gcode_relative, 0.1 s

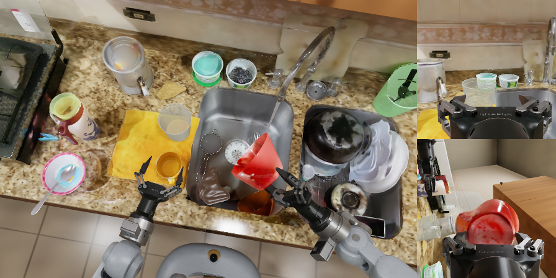R 357 -84 515, 45 85 27, 6 -33 94, 91. L 381 194 384, 98 -17 -13, -17 -99 0, 100. Camera 162 33 1265, 33 5 -94, 16 -99 0

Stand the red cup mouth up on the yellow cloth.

T1 G91 G1 X0.0 Y0.0 Z0.0 A0.0 B0.0 C0.0 S50.0
T2 G91 G1 X0.3 Y-1.2 Z-0.5 A0.0 B0.1 C-0.5 S101.8
